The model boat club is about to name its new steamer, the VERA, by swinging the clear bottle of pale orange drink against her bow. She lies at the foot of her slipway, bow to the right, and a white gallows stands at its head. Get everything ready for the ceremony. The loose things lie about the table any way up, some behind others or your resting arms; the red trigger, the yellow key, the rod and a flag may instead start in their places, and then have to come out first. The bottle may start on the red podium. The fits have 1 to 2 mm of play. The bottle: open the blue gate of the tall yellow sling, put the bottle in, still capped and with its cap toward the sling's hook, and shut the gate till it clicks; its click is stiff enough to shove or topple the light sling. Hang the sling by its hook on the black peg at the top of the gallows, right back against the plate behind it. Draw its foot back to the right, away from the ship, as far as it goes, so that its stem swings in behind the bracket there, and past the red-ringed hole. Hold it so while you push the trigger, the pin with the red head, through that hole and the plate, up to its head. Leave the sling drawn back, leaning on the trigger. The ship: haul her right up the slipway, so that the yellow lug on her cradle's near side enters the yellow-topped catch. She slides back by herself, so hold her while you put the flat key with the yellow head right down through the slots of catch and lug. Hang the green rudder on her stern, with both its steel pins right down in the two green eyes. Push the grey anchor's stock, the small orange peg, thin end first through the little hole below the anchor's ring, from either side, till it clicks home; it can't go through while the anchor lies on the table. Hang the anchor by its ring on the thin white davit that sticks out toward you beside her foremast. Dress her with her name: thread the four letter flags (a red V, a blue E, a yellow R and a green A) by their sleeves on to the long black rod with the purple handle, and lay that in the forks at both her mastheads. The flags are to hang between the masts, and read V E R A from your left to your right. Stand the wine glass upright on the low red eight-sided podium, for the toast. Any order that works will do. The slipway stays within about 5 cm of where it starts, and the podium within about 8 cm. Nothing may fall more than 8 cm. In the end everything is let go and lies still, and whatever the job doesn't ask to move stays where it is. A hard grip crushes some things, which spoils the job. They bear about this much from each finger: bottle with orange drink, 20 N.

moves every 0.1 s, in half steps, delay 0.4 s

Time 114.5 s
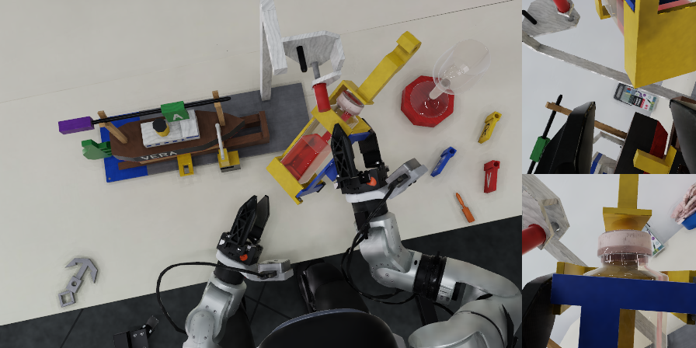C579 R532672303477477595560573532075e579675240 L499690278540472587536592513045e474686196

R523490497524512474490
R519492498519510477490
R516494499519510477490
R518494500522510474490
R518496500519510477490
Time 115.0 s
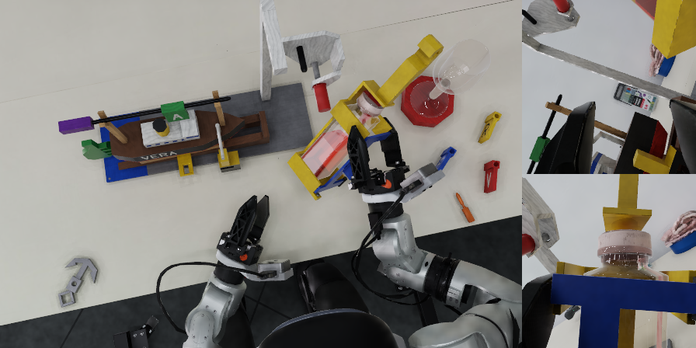C579 R539671303479470593572560535075e581673239 L499690279540472587536592513045e474686196

R518496500519510475490
R520498500523512470490
R518500502517510479490
R514500503508506489490
R509498504
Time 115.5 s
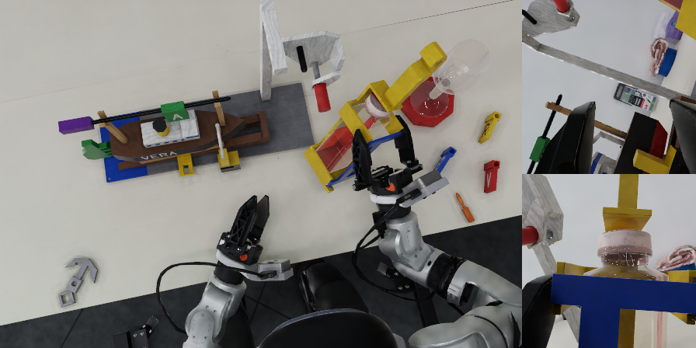C579 R542670302477459589583539539075e581674238 L499690278540472587536592513045e474686196

R507500504
R509500504
R509500504
R507498504
R505500503
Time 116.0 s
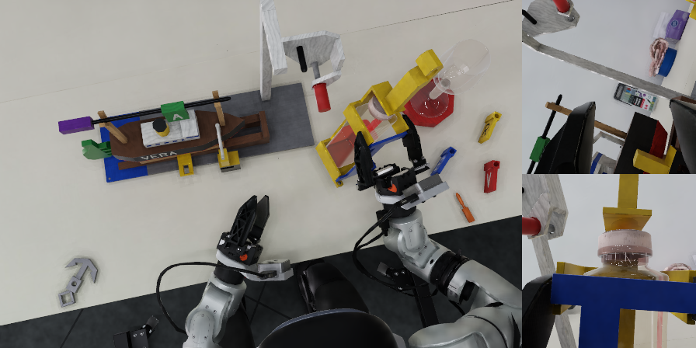C579 R543670301475455585588525540075e581674238 L499690278540472587536592513045e474686196

R504500503
hold
hold
hold
hold
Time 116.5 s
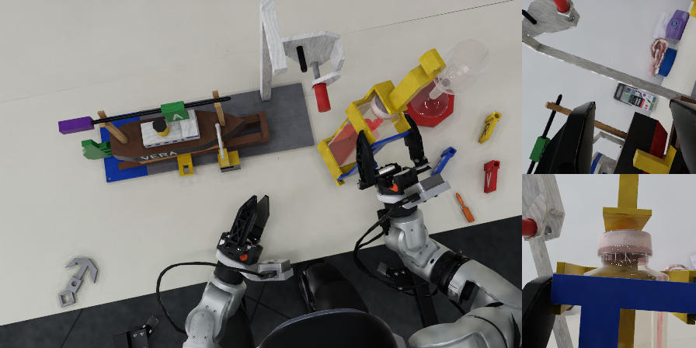C579 R544670302476454586589525539075e581674238 L499690278540472587536592513045e474686196

L503498505e501502504
L507490516504504493500e502506519
L516480532509508486500e502510541
L525468548513514476500e503512564
L531456557514518472500e506510579
L537444561515524468500e509504588
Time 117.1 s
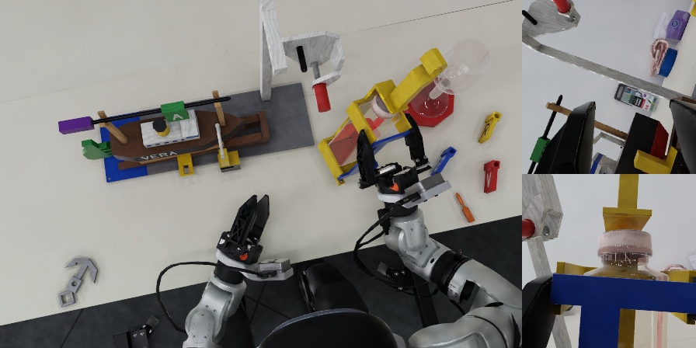C579 R544670302476454586589526538075e581674238 L500689279540471587536592514045e474686198

L541432559517526467500e511496594
L544424556517528465500e513486597
L543422550515528466500e516478591
L541424541512528470500e518474581
L534432532511524476500e517472567
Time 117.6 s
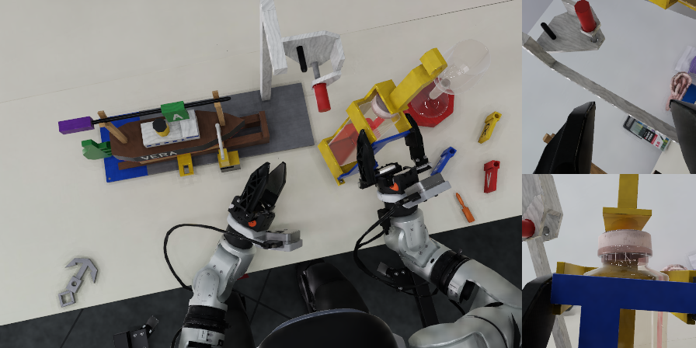C579 R544670302476454586589526538075e581674238 L506679291545453576553582519045e475688213

L526444524508518481500e514476552
L515462515505510487500e510482533
L507478507502506492500e505492515
L502488502
L500490502
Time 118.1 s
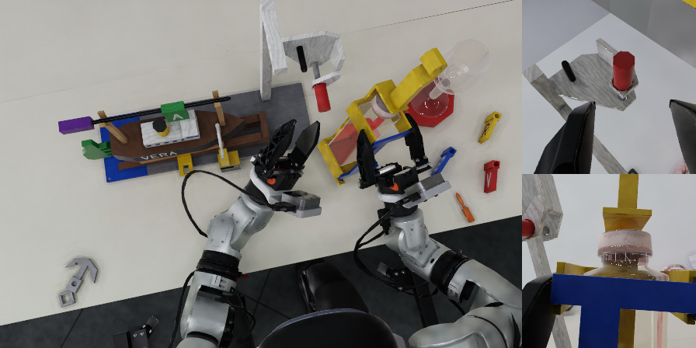C579 R544670302476454586589526538075e581674238 L516661301548435560573567515045e478684232

L499490504
L499490504
L500490502
L500492502
L500494502
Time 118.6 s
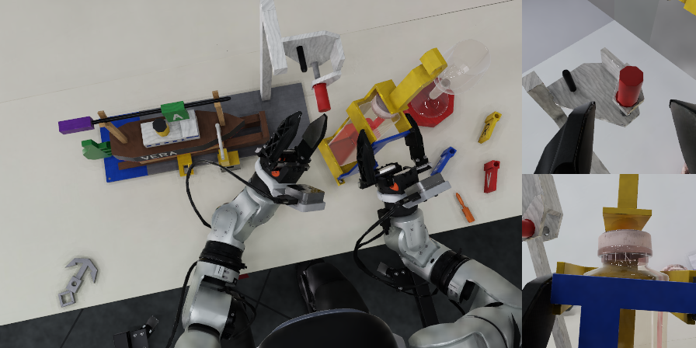C579 R544670302476454586589526538075e581674238 L518659302547433557576564512045e479682235

L500496500
hold
hold
hold
L505492507502498500500
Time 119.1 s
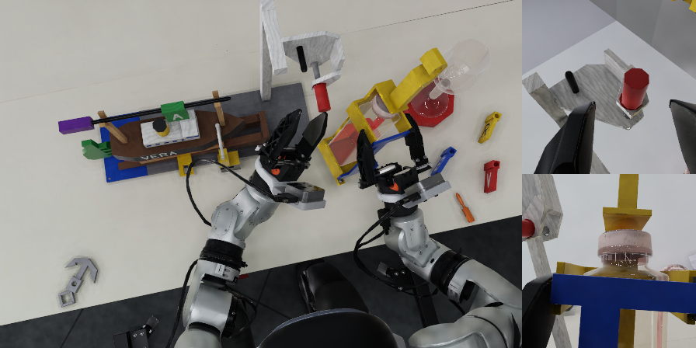C579 R544670302476454586589526538075e581674238 L518658302547432557576564513045e479681236

L511486515
L519478524503496505500
L522476531503496507500
L519482526501496506500
L514490521
L508498512
L504498509
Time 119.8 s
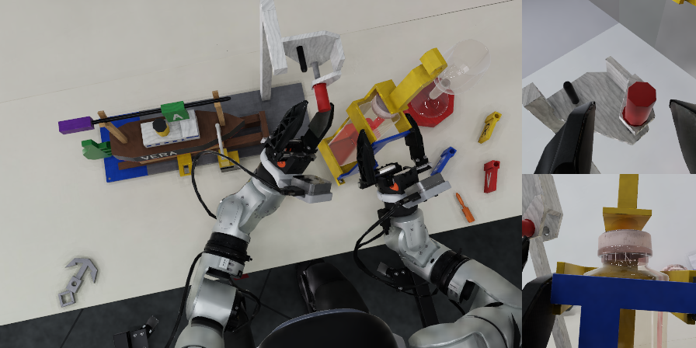C579 R544670302476454586589526538074e581674238 L520654305546431556576563515045e481680238

L503500505
hold
L502500500502498502460
L502498500502498502460
L502498500502500502471
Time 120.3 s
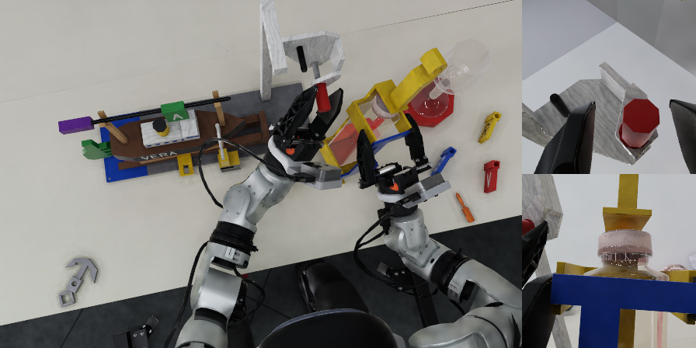C579 R544670302476454586589526538074e581674238 L522652308547432557575565516045e482677241

L502498500502500500485
L502498500502500500485
L500500500502500500485
hold
hold
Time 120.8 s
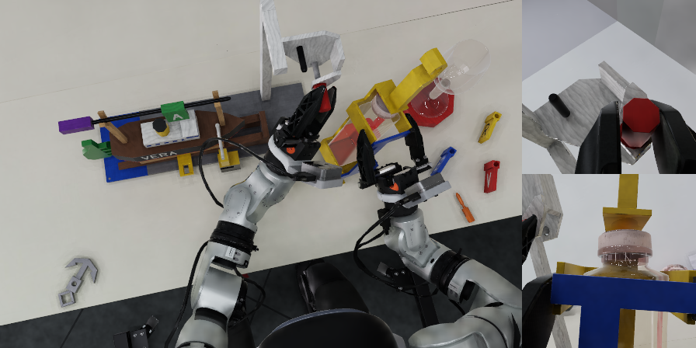C579 R544670302476454586589526538074e581674238 L522652309547432557574565516016e482677242

L502500492
L503500484
Re500500500 L503498484e497512485
Re500500500 L502498488e493506493
L502498480
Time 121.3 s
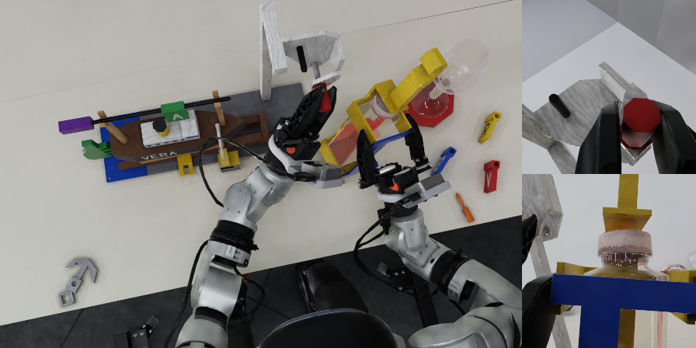C579 R544670302476454586589526538074e581674238 L522652309547432556574565517016e482677242

Re500500500 L502498480e493510486
L504498472
Re500500500 L504500482e493510486
L503500476
L506500469
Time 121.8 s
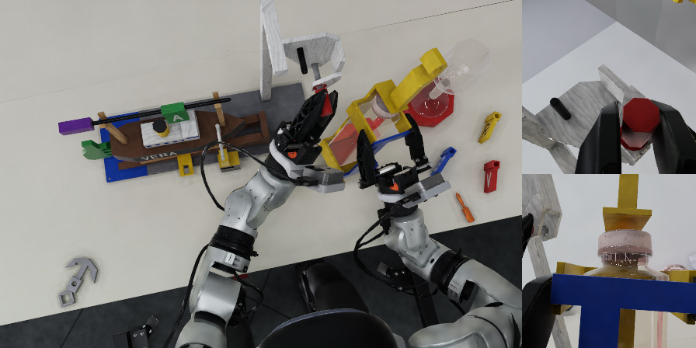C579 R544670302476454586589526538074e581674238 L523652306547432557573566518016e482679239

Re500500500 L503498474e496514479
L505498476
L505498476
L503498474
L504498482
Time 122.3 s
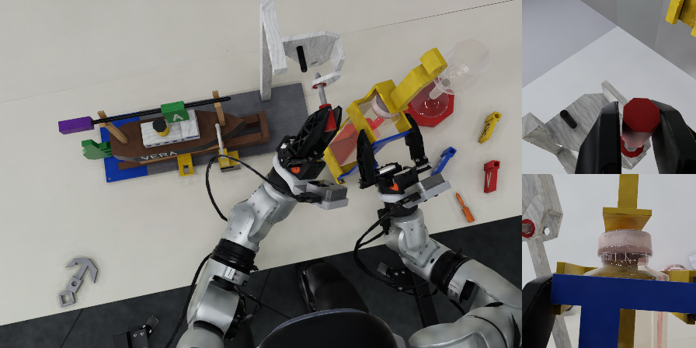C579 R544670302476454586589526538074e581674238 L524652301547432556574565517016e481682235

L503500484
Re500500498 L502504490e495504493
L500506488
L501504486
L499502484
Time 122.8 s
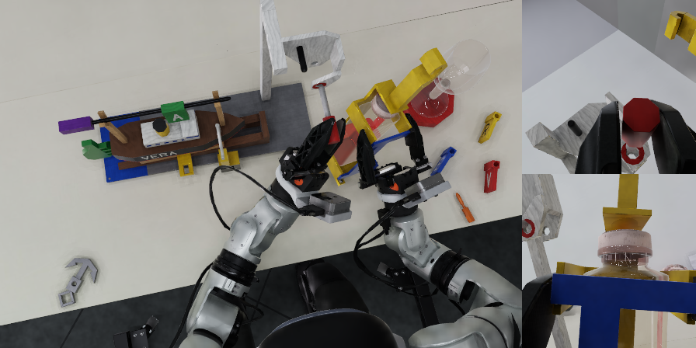C579 R544670302476454586589526538074e581674238 L525651297547432556574565517016e480684232

L501504486
L500506492
L499506496
L498506498
L498506498
